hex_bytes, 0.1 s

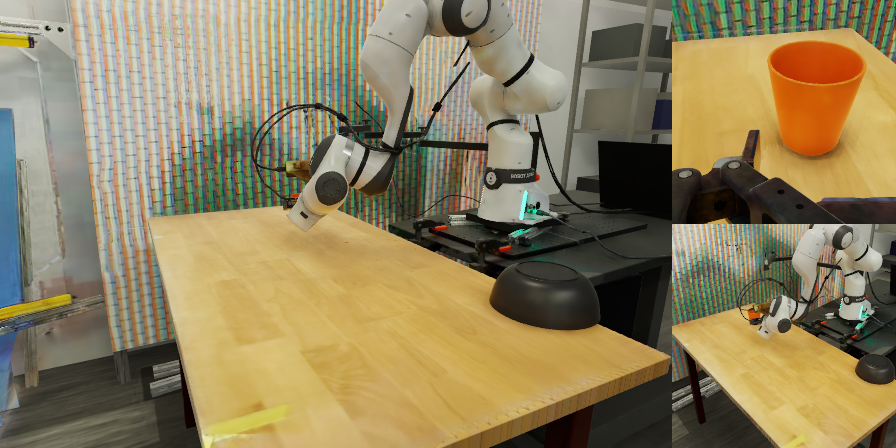R -79 251 1225, -20 30 93, 98 0 21, 87. Camera 319, 0 24 97, 100 0 0

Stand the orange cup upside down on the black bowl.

7FE7FE819800800800008
